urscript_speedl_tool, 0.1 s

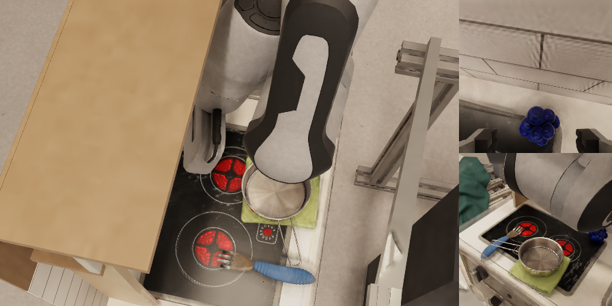R -59 751 364, -36 93 0, 0 0 100, 66. Camera 808, 0 92 38, 100 0 0

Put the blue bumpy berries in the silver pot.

speedl(in_tool([-0.003, -0.001, 0.035, 0.00, 0.00, 0.00]), a=5)
rq_move(37)
